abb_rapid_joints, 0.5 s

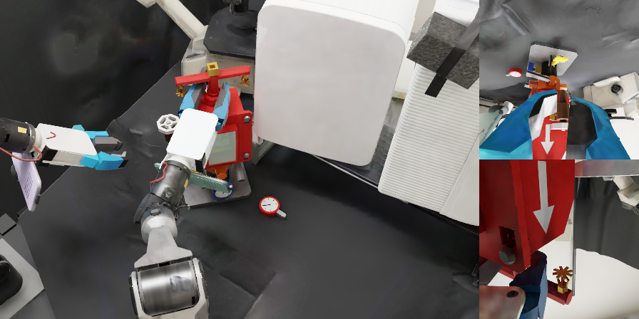R joints 51 97 -54 42 -49 -75, 481 19 315, 95 31 7, -31 95 0, 31. L joints -5 59 -59 -16 58 -20, 315 141 194, 65 -31 -69, 44 90 1, 18. Camera -191 -482 1119, 53 34 -78, 54 -84 0
T_ROB_R: MoveAbsJ [50.7,96.7,-54.2,41.7,-49.2,-74.8], vmax, fine, tool0;
T_ROB_R: g_MoveTo 30.9;
T_ROB_L: MoveAbsJ [-5.3,59.3,-59.3,-16.1,57.7,-19.6], vmax, fine, tool0;
T_ROB_L: g_MoveTo 17.9;

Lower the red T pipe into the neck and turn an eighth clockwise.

T_ROB_R: MoveAbsJ [53.5,92.3,-48.2,43.2,-52.6,-74.8], vmax, fine, tool0;
T_ROB_R: g_MoveTo 32.7;
T_ROB_L: g_MoveTo 17.7;
